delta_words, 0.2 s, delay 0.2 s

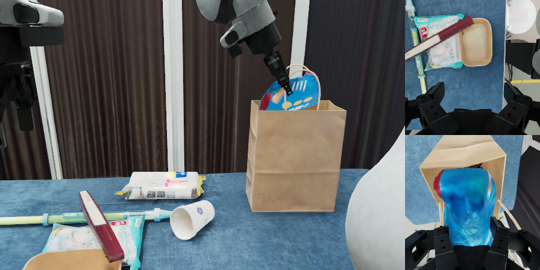R 203 157 825, 50 87 0, 10 -6 99, 53. L -287 167 502, 1 100 -3, 4 -3 -100, 85. Camera 462, 0 32 95, 100 0 0

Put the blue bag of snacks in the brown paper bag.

R down 26 tipaway 0 open 1
